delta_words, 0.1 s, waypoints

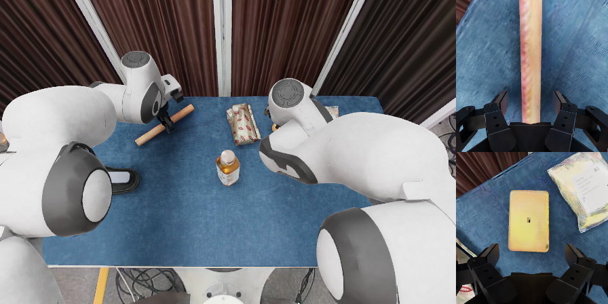R 186 798 440, 19 94 29, 84 0 -55, 85. L -233 858 480, 0 100 0, 62 0 -78, 58. Camera 883, -1 92 39, 100 1 0

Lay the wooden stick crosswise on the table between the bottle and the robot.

R right 1 tipaway 0 L tipaway 0 close 50
